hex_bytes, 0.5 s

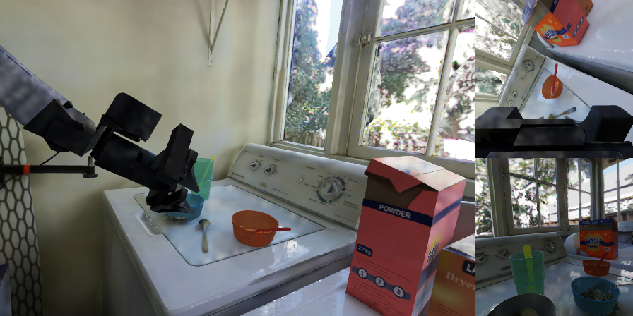R -81 170 501, 79 45 42, -8 74 -66, 46. Camera 293, 1 15 99, 100 -8 0

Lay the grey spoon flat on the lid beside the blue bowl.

7D169C67D8AC6D40E11D6
